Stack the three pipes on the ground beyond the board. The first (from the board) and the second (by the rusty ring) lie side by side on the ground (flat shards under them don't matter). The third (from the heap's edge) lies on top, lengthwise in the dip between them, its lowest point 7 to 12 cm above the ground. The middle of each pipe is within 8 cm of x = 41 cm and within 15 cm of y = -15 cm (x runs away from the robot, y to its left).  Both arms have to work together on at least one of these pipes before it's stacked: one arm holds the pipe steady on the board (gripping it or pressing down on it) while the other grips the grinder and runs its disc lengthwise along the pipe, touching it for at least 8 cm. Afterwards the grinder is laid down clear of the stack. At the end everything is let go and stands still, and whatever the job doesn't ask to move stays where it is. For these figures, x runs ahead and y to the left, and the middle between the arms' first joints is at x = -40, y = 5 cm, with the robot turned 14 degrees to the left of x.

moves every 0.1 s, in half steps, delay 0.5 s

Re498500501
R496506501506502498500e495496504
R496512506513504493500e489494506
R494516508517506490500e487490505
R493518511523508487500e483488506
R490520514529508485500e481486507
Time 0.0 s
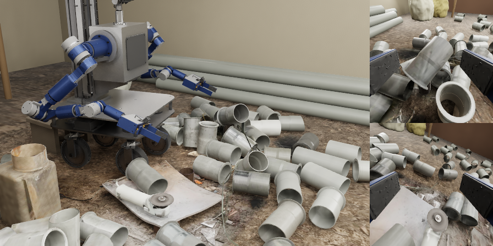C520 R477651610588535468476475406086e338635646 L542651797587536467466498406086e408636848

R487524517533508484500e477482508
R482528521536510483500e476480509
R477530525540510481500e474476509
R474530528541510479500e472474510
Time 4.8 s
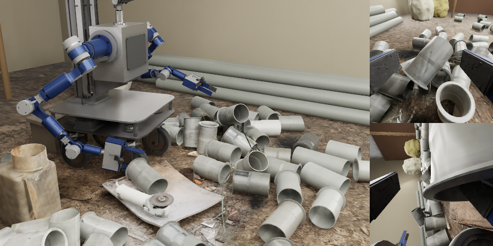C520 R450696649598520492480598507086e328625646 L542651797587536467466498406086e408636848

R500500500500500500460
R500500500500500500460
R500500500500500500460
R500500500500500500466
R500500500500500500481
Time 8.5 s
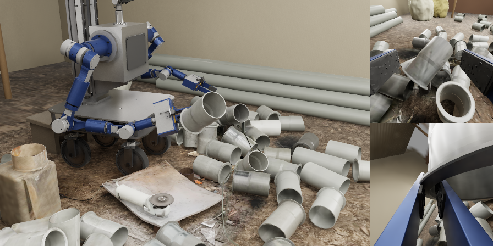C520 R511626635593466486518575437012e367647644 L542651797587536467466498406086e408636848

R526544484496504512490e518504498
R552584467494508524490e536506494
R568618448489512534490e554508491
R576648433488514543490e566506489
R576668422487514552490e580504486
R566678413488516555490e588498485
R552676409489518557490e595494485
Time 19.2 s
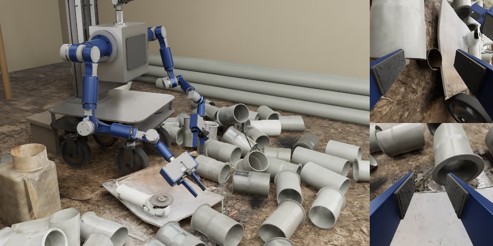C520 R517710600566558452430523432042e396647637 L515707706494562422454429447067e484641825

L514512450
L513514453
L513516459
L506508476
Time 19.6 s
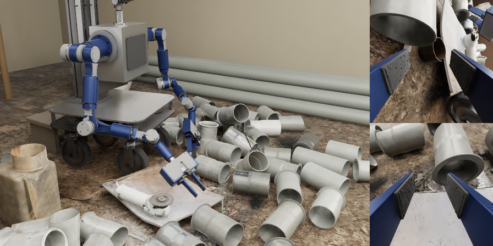C520 R517710600566558452430523432042e396647637 L508715710500553415460423451056e474645831

L508506480
L508512480
L508510480
L507506483
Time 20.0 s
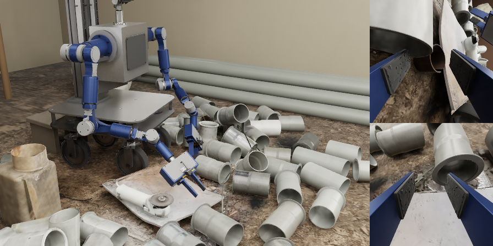C520 R517710600566558452430523432042e396647637 L511719700500553415459423452055e476644820

L504508488
L504504488
L505502490
L505502490
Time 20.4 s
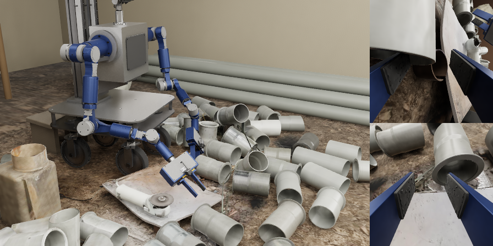C520 R517710600566558452430523432042e396647637 L513721696500553415459423452055e477643813

L503504490
L504504492
L504502492
L502500495
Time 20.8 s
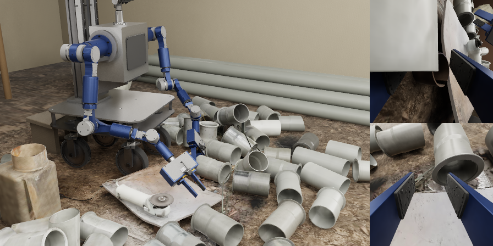C520 R517710600566558452430523432042e396647637 L514723693500553415459422452055e478641807

hold
hold
hold
hold
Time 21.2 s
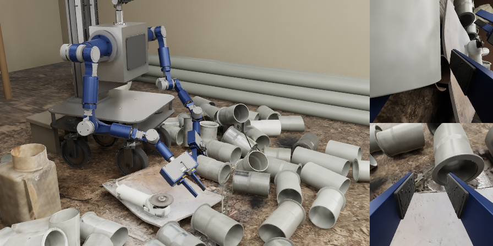C520 R517710600566558452430523432042e396647637 L515724692500553415459422452055e479640803

L500500500500500500460
L500500500500500500460
L500498500500500500468
L500500500500500500480
L500500500500500500483
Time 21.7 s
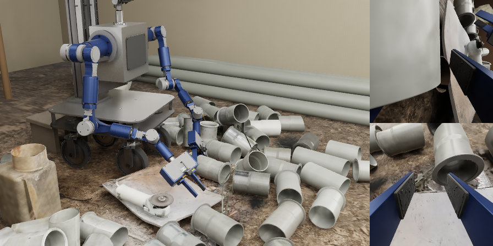C520 R517710600566558452430523432042e396647637 L515724691500553415460422452055e479640802

L500500500500500500483
L500500500501500502483
L503478497
L508460497
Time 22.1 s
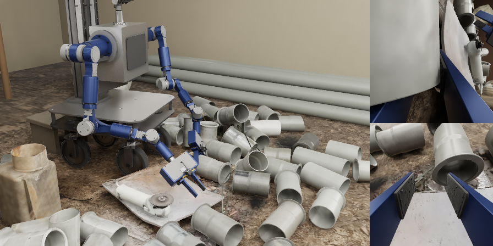C520 R517710600566558452430523432042e396647637 L515723691500553415459422452018e479640802

L503456501501512491485
L501454502503520484487
L501452502504526482487
L497454503503532480487
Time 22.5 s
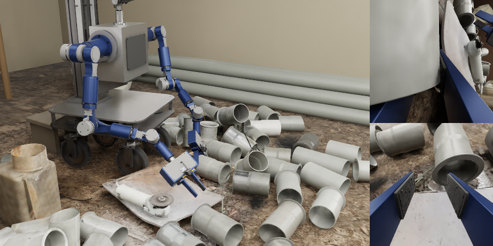C520 R517710600566558452430523432042e396647637 L515722691500553415461422452017e480640803

L499454503503532480490
L499456504503532480490
L499454503503532480490
L499454503505532479490
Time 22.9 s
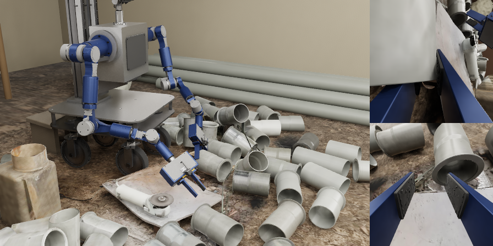C520 R517710600566558452430523432042e396647637 L516713691495554416452425455014e484639810

L497456503503532480490
L498458505503532480490
L494468506503532480490
L490474508503532480490
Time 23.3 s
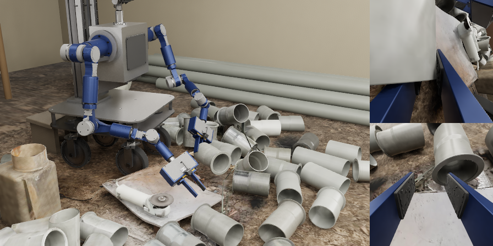C520 R517710600566558452430523432042e396647637 L515703692483558420433434467014e492635811

L486478509503532480490e510486486
L486478509503532480490e505490483
L486480509503530480490
L486478509503532480490
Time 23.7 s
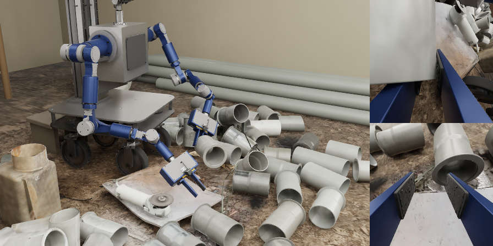C520 R517710600566558452430523432042e396647637 L513695693473564428417446483014e500629810

L487478511503532480490
L489478510503532480490
L489480510503532480490e498492475
L488478508503532480490e492496473
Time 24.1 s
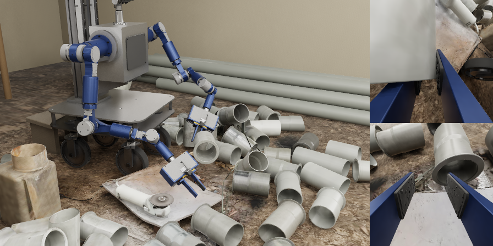C520 R517710600566558452430523432042e396647637 L510690696467570437409459503014e503625807

L488486508504524486490
L493488505501518491490
L497494503500510494490
Le492506496
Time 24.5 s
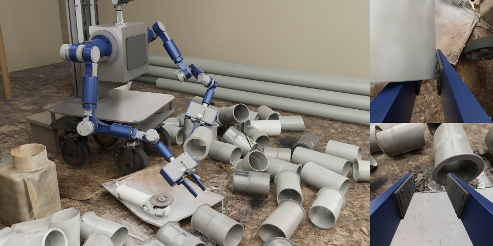C520 R517710600566558452430523432042e396647637 L507686698463577448407473525014e506620804

Le492506494
hold
hold
hold
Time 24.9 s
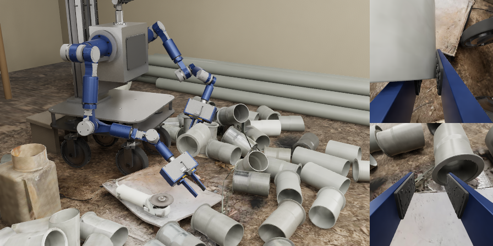C520 R517710600566558452430523432042e396647637 L505683700463581455410481540013e506619800

hold
hold
Re500500500
R500498500499498503500e499500496
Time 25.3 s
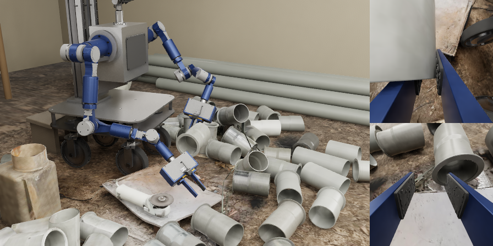C520 R517710600566558452430523432043e396647637 L505683700463581455410481540013e505620800

R499496498498496505500e497498492
R499492496498494505500e495498487
R499490498496490506500e494498483
R497488499494488508500e493496481
R496486501493486511500e492496477
R499484503494482513500e493494475
R498482507494478513500e492494473
R498480511494476513500e489492470
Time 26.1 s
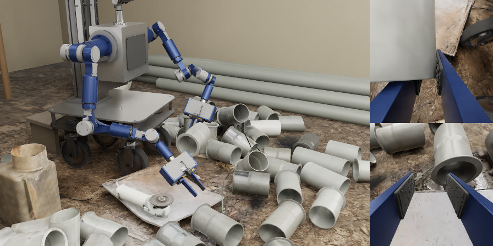C520 R516709599566560454432519429043e395646635 L505683700463581455410482540013e505620800

R497478516492474513500e491490469
R495476523492470513500e490490467
R496474529492466513500e490488465
R495474534490464512500e490486465
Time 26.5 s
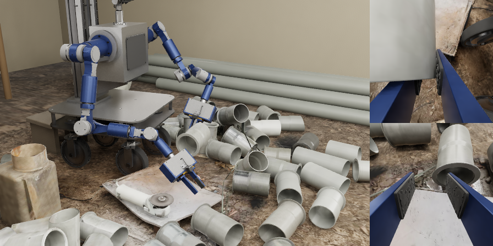C520 R516706600566563459441510420043e394645630 L505683700463581455410482540013e505620800

R491472541490460512500e490486465
R489470546490458512500e490484465
R487470552491456510500e489484464
R482468557491452510500e489482464
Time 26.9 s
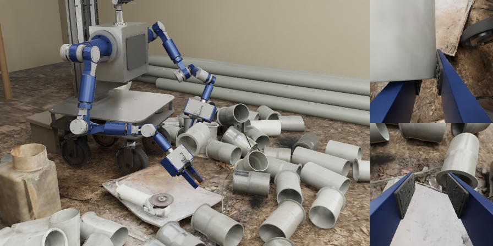C520 R515701604567568469459499409043e392643624 L505683700463581455410482540013e505620800

R477466561490450508500e490482465
R472466565489450506500e488480466
R468468565489450506500e490480467
R462468567491448503500e491480469
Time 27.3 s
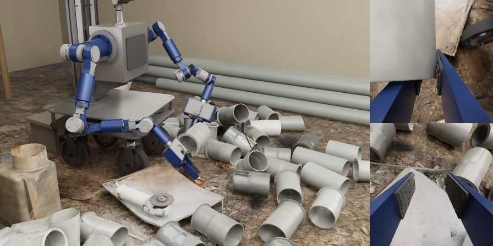C520 R513695613568572485489489401043e389640616 L505683700463581455410482540013e505620800

R460466565492448501500e489480470
R457466564492450501500e492480471
R456470560492454501500e493480475
R456470556493456498500e494482477
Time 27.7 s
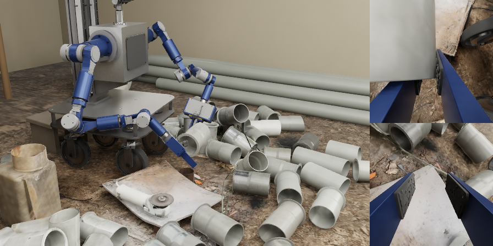C520 R508687627566575504527482405043e387636609 L505683700463581455410482540013e505620800

R455472552495458498500e493482479
R457476545495462498500e493484481
R459478540497466497500e495486485
R463480534497470497500e495488487
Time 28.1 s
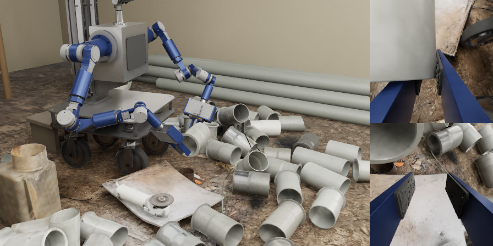C520 R500680641560577523560476424043e385632603 L505683700463581455410482540013e505620800

R471484527497478497500e499490490
R479490518497484499500e497492492
R487494511500490500500e501496496
R496498506e499498498
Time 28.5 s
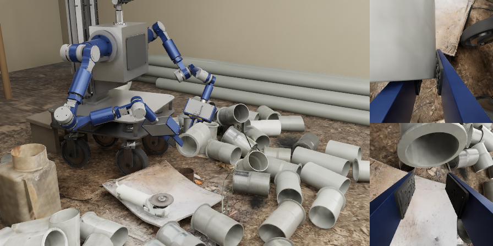C520 R492675650553577536578472444043e384629599 L505683700463581455410482540013e505620800

hold
hold
hold
hold
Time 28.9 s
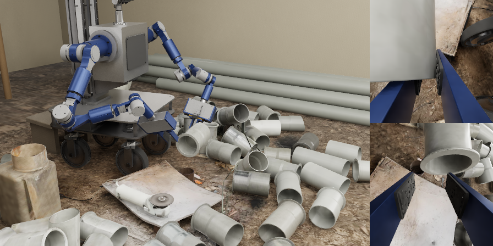C520 R485672656548576543586470459043e383627597 L505683700463581455410482540013e505620800

R514520510500502500500e508510512
R546570539502506499500e532534542
R562604573e551548565
R546584569497498499500e547536555
R517532536e524516525
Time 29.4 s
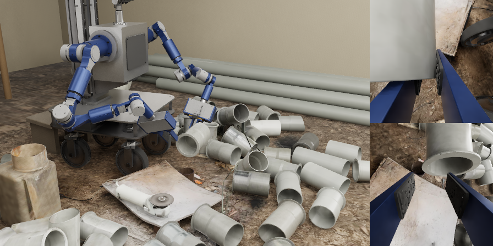C520 R485671657547576544586470460043e384627598 L505683700463581455410482540013e505620800

R505502513
hold
hold
hold
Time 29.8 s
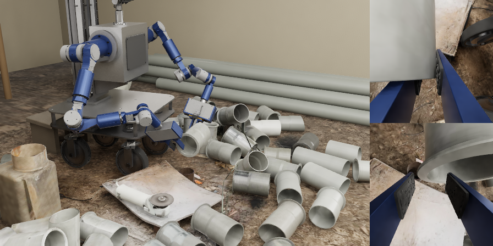C520 R493687666548577543586470458043e389633604 L505683700463581455410482540013e505620800

hold
R500500500500500500460
R500498500500500500460
R500498500500500500481
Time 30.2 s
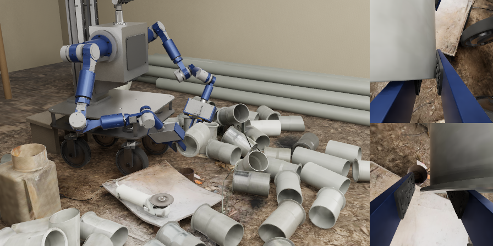C520 R495690669548577543586470459043e392635607 L505683700463581455410482540013e505620800

R498500501503504503487
R498500501503502501487
R500500500501502502487
hold
hold
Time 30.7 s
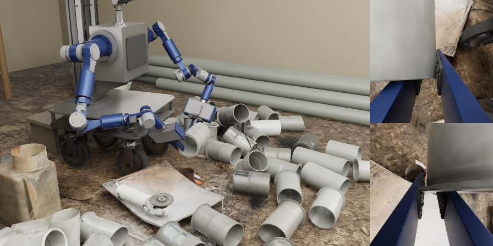C520 R495689669548576543586467461014e392634607 L505683700463581455410480539013e505620800

hold
hold
L500500500500500500530
L500500500500502500530
